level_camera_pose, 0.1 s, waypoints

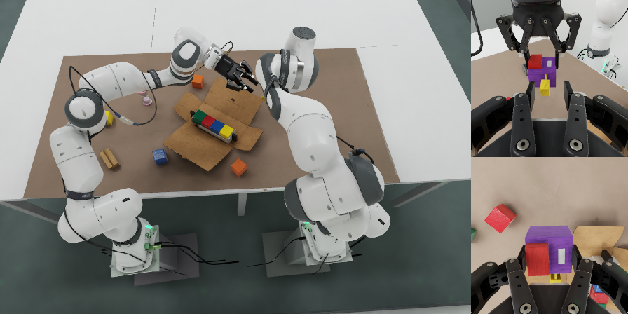R 184 910 689, -4 100 3, -52 1 -85, 58. L 76 873 730, 82 37 -44, -48 4 -87, 40. Camera 1111, 1 90 43, 100 -1 0
R546728422496600503448501415058 L519718433582537456452504413040

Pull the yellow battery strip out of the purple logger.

R547728422496600503447500415018 L525719433579537451447500415040
